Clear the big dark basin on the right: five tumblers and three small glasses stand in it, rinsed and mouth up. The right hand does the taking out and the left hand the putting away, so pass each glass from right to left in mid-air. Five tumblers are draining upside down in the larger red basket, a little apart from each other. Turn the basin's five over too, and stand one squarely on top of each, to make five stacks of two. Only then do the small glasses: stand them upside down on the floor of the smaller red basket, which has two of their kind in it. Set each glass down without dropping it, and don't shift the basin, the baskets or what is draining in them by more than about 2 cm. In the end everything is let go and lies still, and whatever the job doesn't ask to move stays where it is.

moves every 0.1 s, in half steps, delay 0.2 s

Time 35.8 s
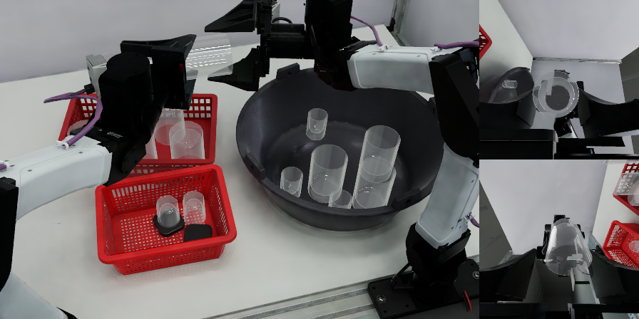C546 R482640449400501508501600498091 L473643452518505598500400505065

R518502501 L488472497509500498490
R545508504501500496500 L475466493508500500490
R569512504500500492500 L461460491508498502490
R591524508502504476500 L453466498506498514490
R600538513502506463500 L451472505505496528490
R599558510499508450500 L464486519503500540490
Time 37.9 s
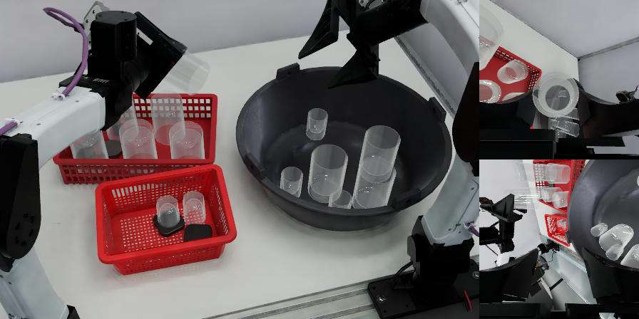C546 R529653454427565522567574504083 L463656468517532593567427513065

R596578491482506445500 L481480538511504542490
R588570491482506452500 L484476537513502537490
R593572492481506449500 L483478541512502541490
R600574490479506447500 L478480542513500545490
R590566489480506453500 L479472538512500539490
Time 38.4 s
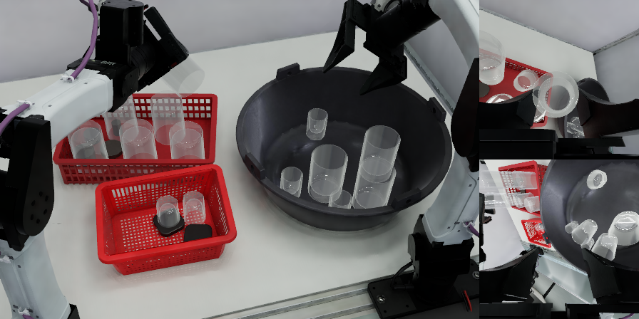C546 R542660455446580527583556501083 L462660473515538591583445510065

R592574490481506449500 L479476540514500541490
R592582488481506447500 L479478540511500544490
R581580485480506453500 L481474538513500537490
R571594482480506453500 L482476535513500537490
R559596483481506455500 L482480526513500535490
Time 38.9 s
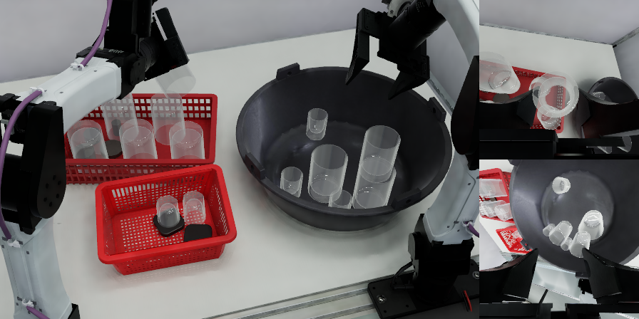C546 R554667457468590529594534497083 L459664480509543590594466507065

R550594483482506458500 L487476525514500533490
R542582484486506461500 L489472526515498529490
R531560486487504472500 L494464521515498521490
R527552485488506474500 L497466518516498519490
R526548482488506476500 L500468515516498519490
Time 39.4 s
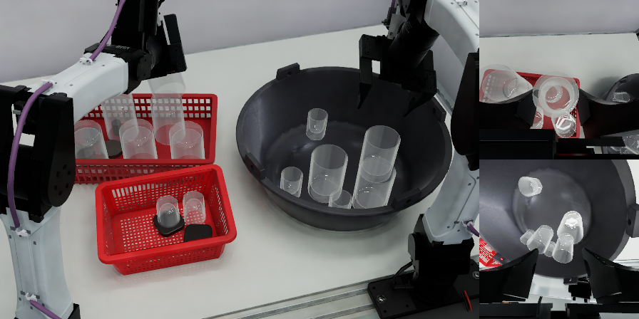C546 R560678457485595528598517495083 L457669483503546589599484505065

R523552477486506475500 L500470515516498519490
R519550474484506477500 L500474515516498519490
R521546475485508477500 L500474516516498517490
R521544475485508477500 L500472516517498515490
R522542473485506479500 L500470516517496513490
